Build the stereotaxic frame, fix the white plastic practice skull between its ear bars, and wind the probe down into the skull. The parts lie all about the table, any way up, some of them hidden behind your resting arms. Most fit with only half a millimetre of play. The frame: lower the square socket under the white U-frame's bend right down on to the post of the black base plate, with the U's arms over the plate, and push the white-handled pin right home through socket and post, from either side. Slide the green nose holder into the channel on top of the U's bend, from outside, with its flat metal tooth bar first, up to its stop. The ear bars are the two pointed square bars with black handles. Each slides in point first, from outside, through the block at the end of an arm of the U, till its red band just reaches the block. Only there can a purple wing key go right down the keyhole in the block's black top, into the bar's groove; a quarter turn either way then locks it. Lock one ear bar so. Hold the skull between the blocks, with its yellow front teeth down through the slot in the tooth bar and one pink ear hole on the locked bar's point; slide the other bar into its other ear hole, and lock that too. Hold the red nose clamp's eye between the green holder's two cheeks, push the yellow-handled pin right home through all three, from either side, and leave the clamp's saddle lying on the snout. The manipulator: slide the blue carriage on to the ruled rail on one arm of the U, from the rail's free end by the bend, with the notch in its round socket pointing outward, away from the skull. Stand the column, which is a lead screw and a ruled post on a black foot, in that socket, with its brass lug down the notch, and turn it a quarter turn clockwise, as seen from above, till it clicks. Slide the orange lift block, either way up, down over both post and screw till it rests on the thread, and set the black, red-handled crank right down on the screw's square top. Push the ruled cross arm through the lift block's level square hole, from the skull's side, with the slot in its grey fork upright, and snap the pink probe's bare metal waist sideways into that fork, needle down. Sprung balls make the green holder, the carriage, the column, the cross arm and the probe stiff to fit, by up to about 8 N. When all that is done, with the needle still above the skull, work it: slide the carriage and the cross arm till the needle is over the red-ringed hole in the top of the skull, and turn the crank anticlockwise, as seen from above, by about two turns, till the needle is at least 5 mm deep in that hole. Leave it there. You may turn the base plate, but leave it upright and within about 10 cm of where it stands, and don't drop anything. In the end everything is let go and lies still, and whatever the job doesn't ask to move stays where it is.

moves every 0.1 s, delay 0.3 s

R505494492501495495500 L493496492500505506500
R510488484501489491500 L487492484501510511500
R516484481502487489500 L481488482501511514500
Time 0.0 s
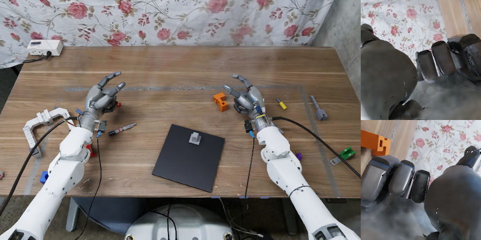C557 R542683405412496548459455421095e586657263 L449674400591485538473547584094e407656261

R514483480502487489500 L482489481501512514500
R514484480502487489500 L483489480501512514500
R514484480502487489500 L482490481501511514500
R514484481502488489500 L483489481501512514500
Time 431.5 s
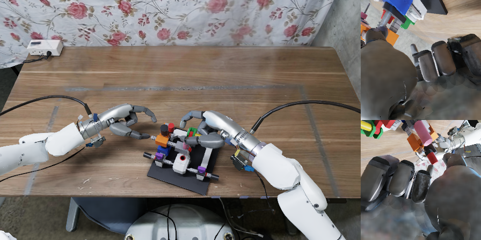C557 R500660343417556502496498400026e593655229 L473685360582551473529503596052e392622290

L502498492502501500500
L502498493502501500500
L501499493502500501500
L501500495
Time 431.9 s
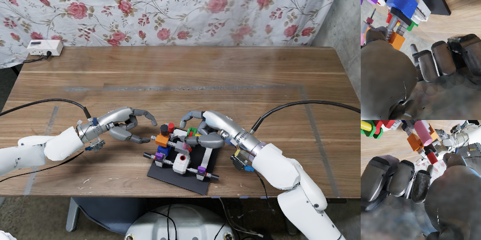C557 R500660343417556502496498400026e593655229 L473685357581553475530500595052e389621288

L502499498
L502499500
hold
hold
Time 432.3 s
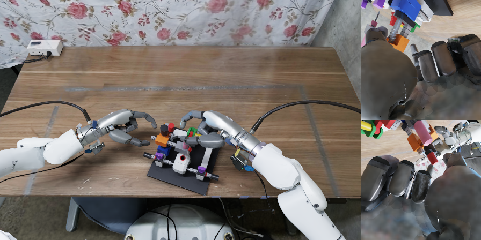C557 R500660343417556502496498400026e593655229 L473685355580554475530499595052e388620287

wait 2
L510505501
L518510502
L516509500
L511509500
L510509501
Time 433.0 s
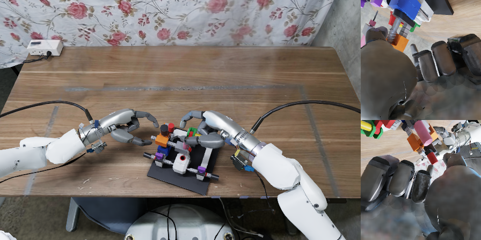C557 R500660343417556502496498400026e593655229 L477686356581554476530498595052e389621288

L511508499
L507506500
L506505500
L506506499
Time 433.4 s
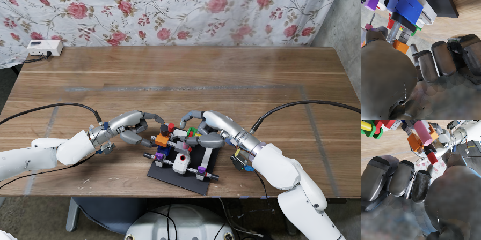C557 R500660343417556502496498400026e593655229 L482689356580554475530498595052e392623289

L506506498
L503504498
L503504498
L505505498
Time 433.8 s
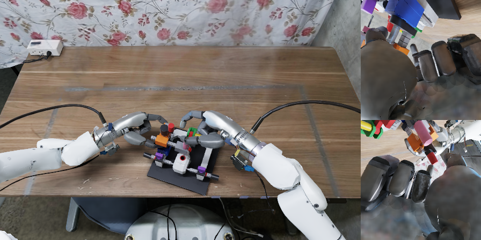C557 R500660343417556502496498400026e593655229 L484690356580554475530498595052e393624290

L505504497
L502502498
hold
L500501499500500500460
